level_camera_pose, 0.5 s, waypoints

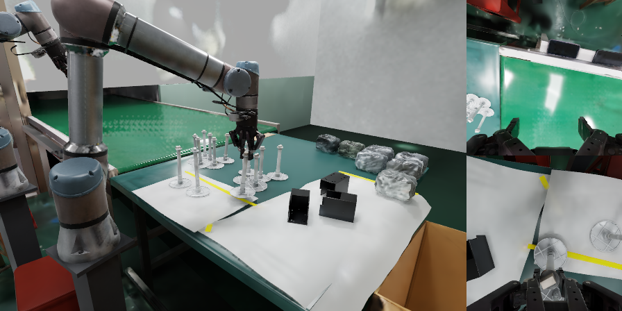R 47 320 937, 0 100 -2, -83 1 56, 29. L -731 66 1318, 25 88 39, -83 -1 56, 88. Camera 489, 0 32 95, 100 0 0
R512580484500600498417501556029 L317517579525588539417499556088

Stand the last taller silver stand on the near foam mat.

R490585478500600499417501556000
